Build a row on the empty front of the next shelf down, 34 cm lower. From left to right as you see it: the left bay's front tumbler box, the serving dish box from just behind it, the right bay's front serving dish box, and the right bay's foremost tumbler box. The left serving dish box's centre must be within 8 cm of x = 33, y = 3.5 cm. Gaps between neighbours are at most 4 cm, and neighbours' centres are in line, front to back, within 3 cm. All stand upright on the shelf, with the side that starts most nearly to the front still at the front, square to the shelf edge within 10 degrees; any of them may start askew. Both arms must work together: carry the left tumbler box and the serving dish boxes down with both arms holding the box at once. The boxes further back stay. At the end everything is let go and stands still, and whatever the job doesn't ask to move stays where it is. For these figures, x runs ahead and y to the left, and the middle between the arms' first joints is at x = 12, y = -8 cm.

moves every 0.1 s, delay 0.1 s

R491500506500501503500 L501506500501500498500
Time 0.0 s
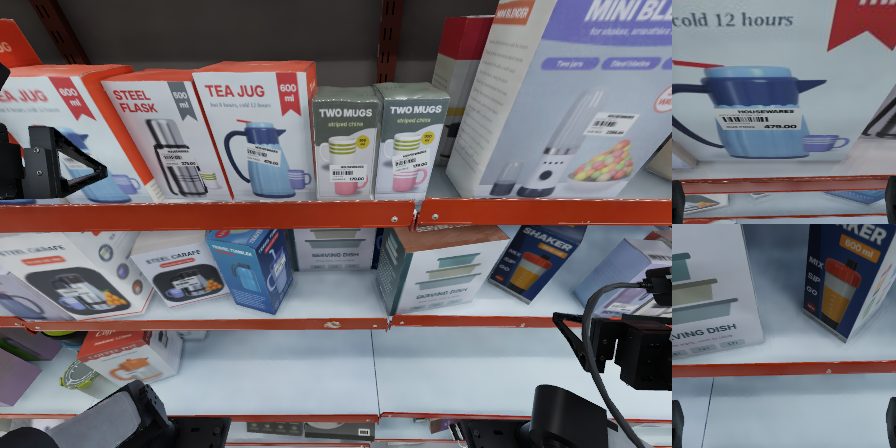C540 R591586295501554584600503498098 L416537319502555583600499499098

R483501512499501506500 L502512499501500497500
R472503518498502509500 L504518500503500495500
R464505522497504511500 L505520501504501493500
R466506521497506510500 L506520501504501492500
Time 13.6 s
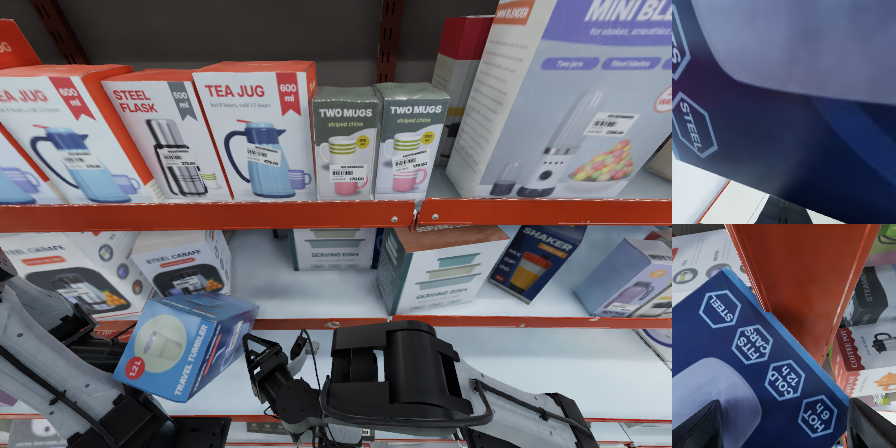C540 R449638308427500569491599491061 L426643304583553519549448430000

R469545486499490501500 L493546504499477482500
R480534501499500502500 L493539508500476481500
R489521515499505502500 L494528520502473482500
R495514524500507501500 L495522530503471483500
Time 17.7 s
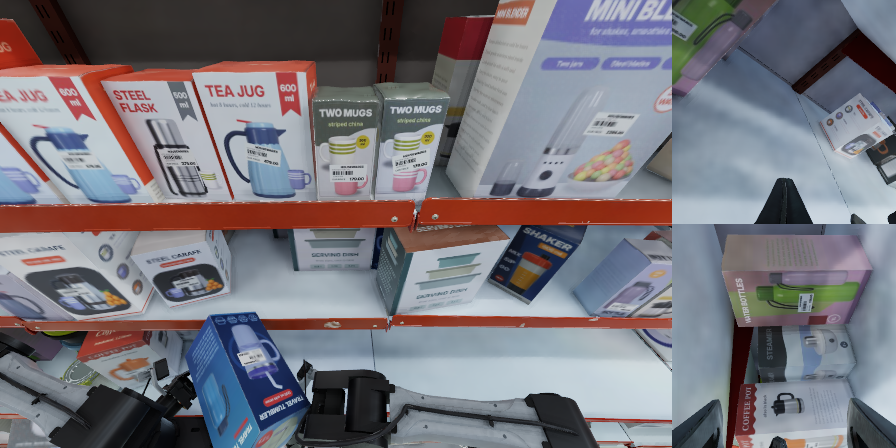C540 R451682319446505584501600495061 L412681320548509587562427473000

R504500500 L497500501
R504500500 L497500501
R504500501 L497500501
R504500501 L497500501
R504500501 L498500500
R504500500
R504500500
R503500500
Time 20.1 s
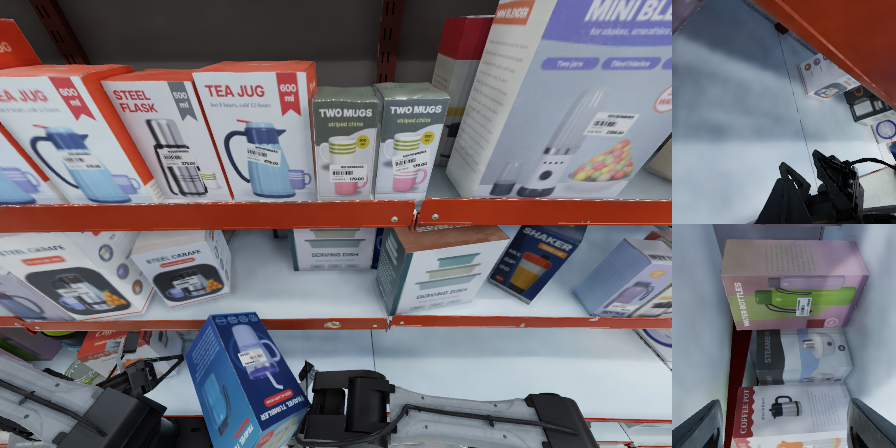C540 R452683319447505585502600495061 L408654312568535565559422480000

R499498500 L514475482480511503500
R499498500 L514476483480511504500
R499498500 L515476483481511505500
R499498500 L515476483480511506500
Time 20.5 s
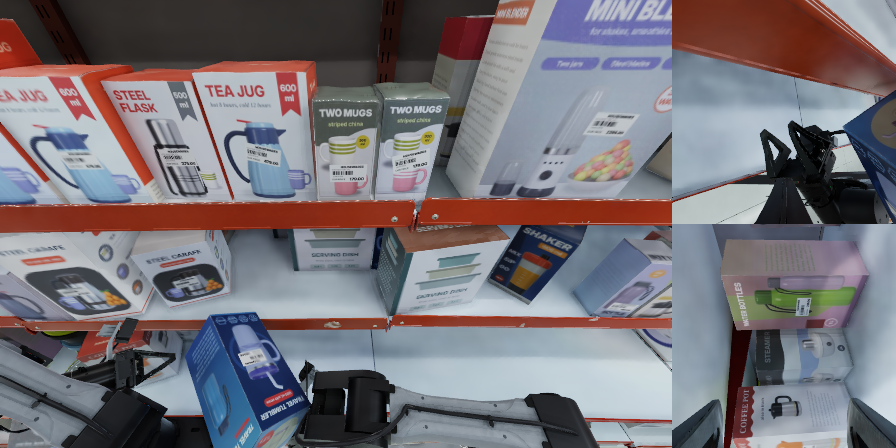C540 R452683319447505585502600495061 L410644308571549551563424486000

R499498500 L516475483481510509500
R499498500 L517475482481510511500
R499498500 L519475482481510513500
R499498500 L520476482481511514500
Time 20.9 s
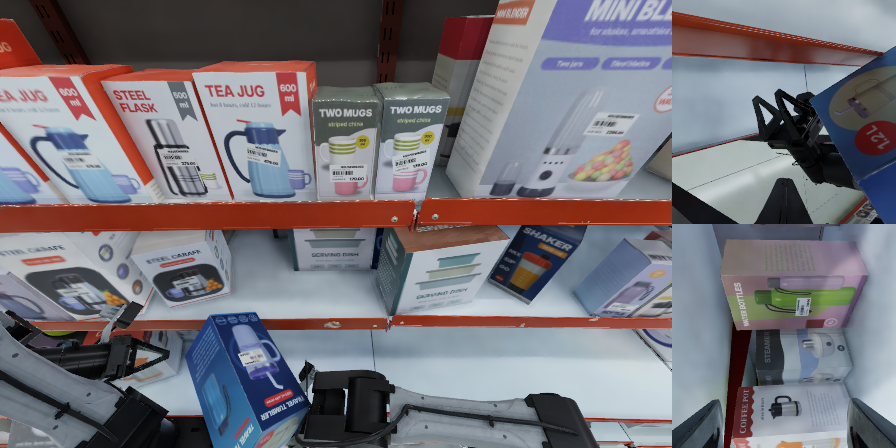C540 R452683319447505585502600495061 L413632305568565535572431488000

R499498500 L522477482483510515500
R499498500 L521478483484509516500
R499498501 L520479484486509517500
R499498501 L518478485487509518500
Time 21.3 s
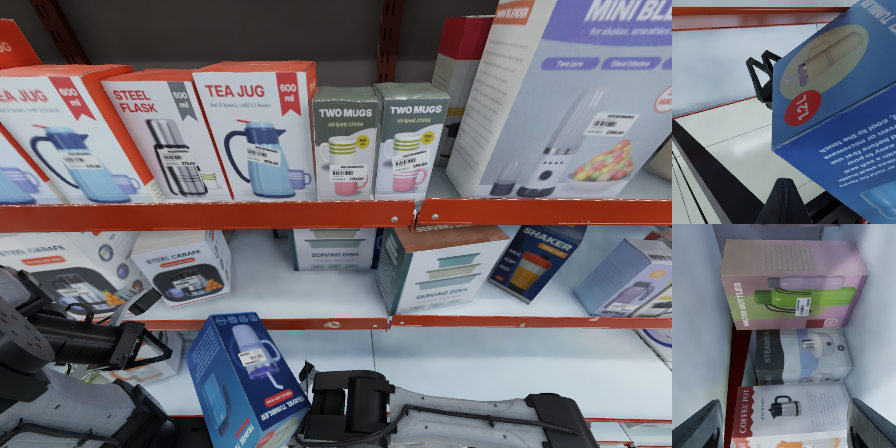C540 R452683319447505585502600495061 L422622300558579517581444484000

R499498501 L515478487490508519500
R499498501 L514479488492507519500
R499498501 L513482488493506518514
R499498501 L511483490494505516508
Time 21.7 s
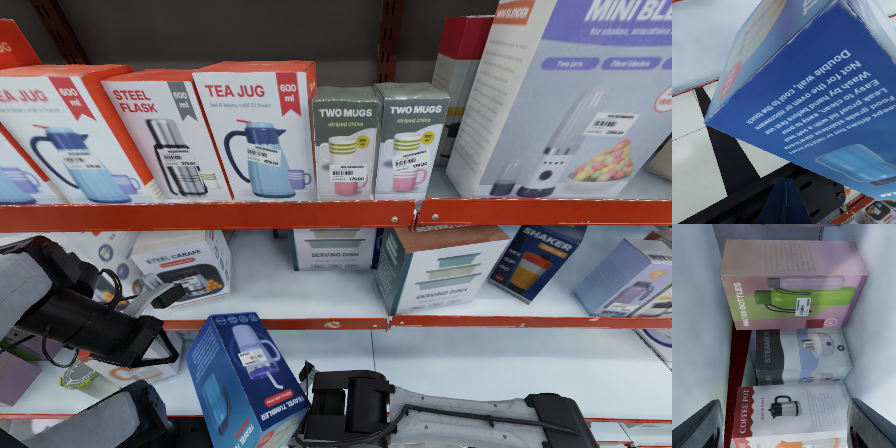C540 R452683319447505585502600495061 L430614295543590504587459472001

R499498501 L510485492495503514510
R499498500 L509486494495503513500
R499498500 L510488495496502512512
R499498500 L510489497496502511509
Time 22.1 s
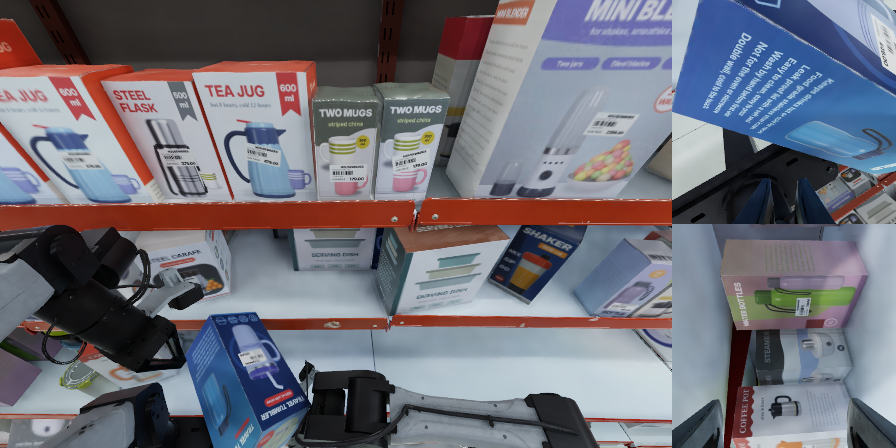C540 R452683319447505585502600495061 L436609291532595498586470459015

R499498501 L510490498497502511513
R499498501 L511491500498502511509
R498498500 L514493501498503511513
R499498500 L516494503497503512510
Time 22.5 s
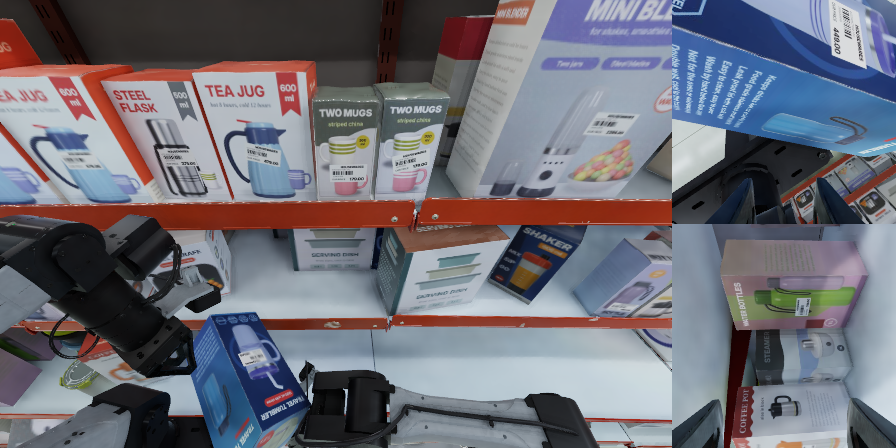C540 R452683319447505585502600495061 L441606289523597493583477449032

R499498501 L520496505497504513516
R499498501 L525497508498504514512
R498498500 L531501510499506515517
R499498500 L535504511499507516512
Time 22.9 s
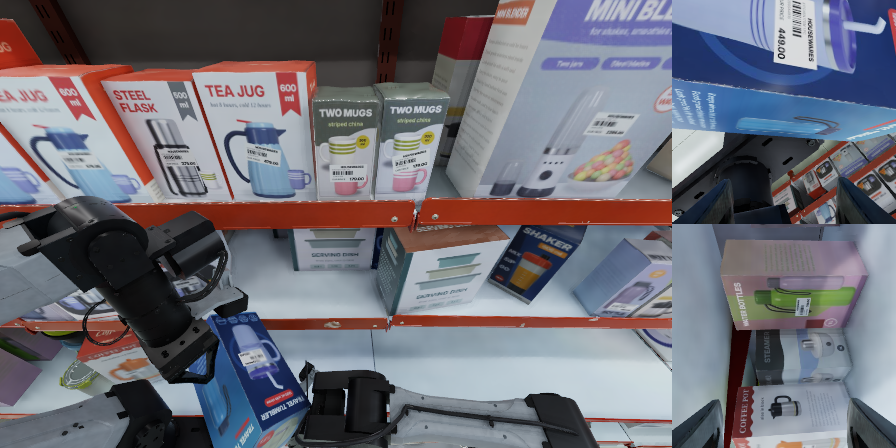C540 R452683319447505585502600495061 L449604287511598485577482438053

R499498500 L536509510500507516509
R499498501 L533512510501507514500
R498498501 L524509509503504510500
R498498501 L520509509503504508500
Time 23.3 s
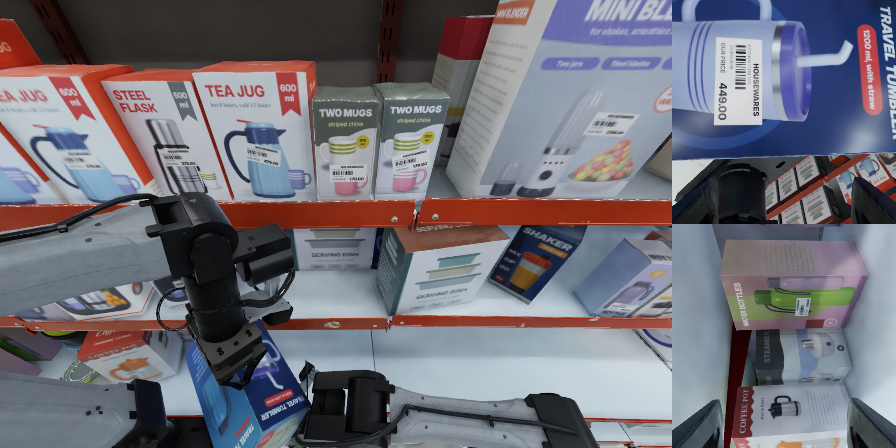C540 R452683319447505585502600495061 L460607288493598480570490429065

R498498500 L520509508503504507500
R498498500 L520510507502504506500
R498498500 L518509507503504506500
R498498500 L515507507503503504500
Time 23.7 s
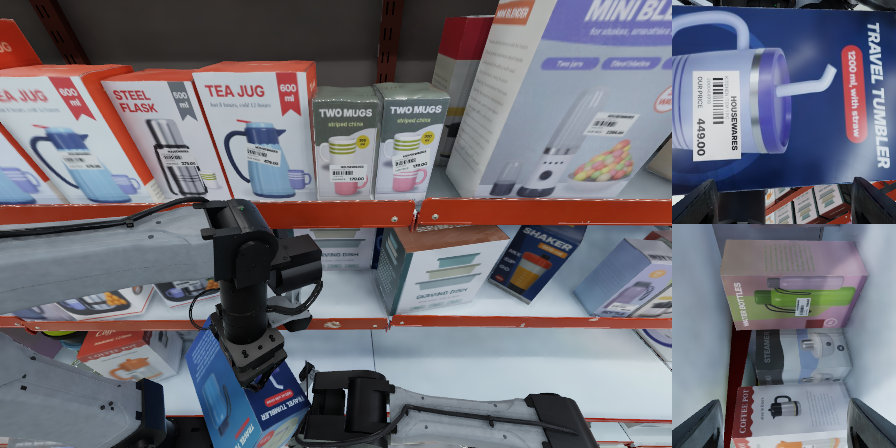C540 R452683319447505585502600495061 L465609288486597479566493425065

R498498501 L513507507503502504500
R498498501 L512507507503502504500
R499498501 L513508506503503504500
R498498500 L513508506503503503500
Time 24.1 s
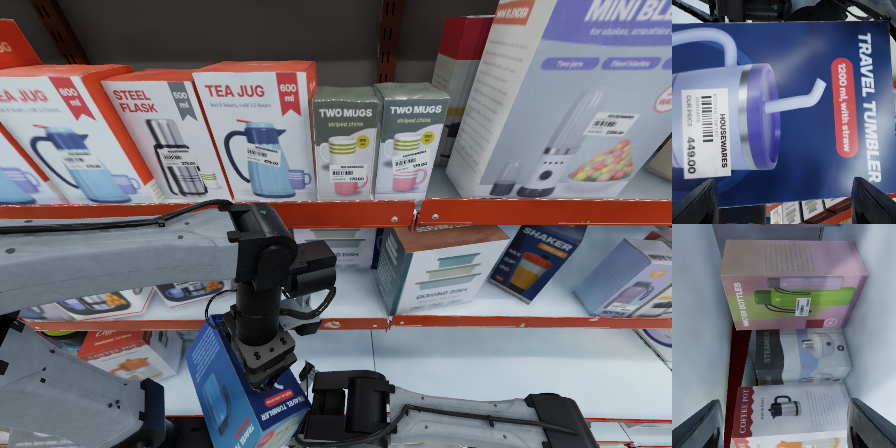C540 R452683319447505585502600495061 L467611288482596479564495423065

R498498500 L513508506503502503500
R499498501 L510506506504501503500
R499498501 L508505506504501502500
R498498501 L506504507504500502500
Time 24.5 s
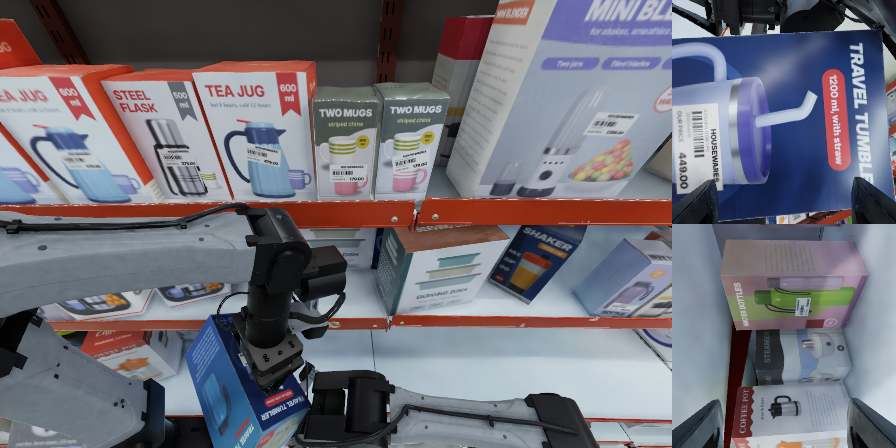C540 R452683319447505585502600495061 L469612288480596479562495422065

R499498500 L506504507504500501500
R499498500 L506504507504500501500
R498498500 L506504506504500501500
R498498500 L505504506503500502500
R499498501 L505504506503500502500
R499498501 L506504506503500502500
R498498500 L506504506503500502500
R499498501 L505504506503500502500
R499498501 L505504506503500501500
